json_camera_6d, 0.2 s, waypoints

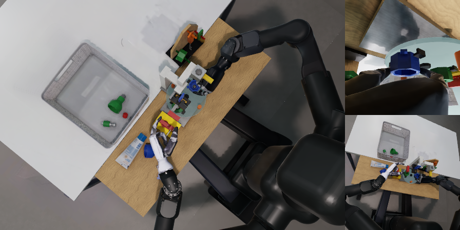R 91 -122 1310, -66 8 75, 0 99 -11, 46, tips -30 90 162, -35 153 177, -32 94 110, -52 98 108, -68 101 103. L -12 36 1160, 59 -81 0, -81 -59 6, 57, tips -7 103 161, -6 180 165, 9 105 109, 27 109 111, 48 115 108. Camera 1351, 0 -10 -99
{"right": {"position": [0.091, -0.122, 1.310], "rotation": [0.755, 0.070, 0.652, 0.001, 0.994, -0.108], "gripper": 0.046, "thumb": [-0.030, 0.090, 0.162], "index": [-0.035, 0.153, 0.177], "middle": [-0.032, 0.094, 0.110], "ring": [-0.052, 0.098, 0.108], "little": [-0.068, 0.101, 0.103]}, "left": {"position": [-0.012, 0.036, 1.160], "rotation": [0.053, 0.036, 0.998, -0.805, -0.589, 0.064], "gripper": 0.057, "thumb": [-0.007, 0.103, 0.161], "index": [-0.006, 0.180, 0.165], "middle": [0.009, 0.105, 0.109], "ring": [0.027, 0.109, 0.111], "little": [0.048, 0.115, 0.108]}}

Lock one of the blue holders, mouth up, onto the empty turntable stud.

{"right": {"position": [0.092, -0.120, 1.312], "rotation": [0.759, 0.064, 0.648, 0.007, 0.994, -0.106], "gripper": 0.046, "thumb": [-0.030, 0.090, 0.162], "index": [-0.035, 0.153, 0.177], "middle": [-0.032, 0.094, 0.110], "ring": [-0.052, 0.098, 0.108], "little": [-0.068, 0.101, 0.103]}, "left": {"position": [-0.012, 0.036, 1.160], "rotation": [0.052, 0.035, 0.998, -0.806, -0.588, 0.063], "gripper": 0.061, "thumb": [-0.007, 0.103, 0.161], "index": [-0.006, 0.179, 0.166], "middle": [0.009, 0.105, 0.109], "ring": [0.027, 0.109, 0.111], "little": [0.048, 0.115, 0.108]}}
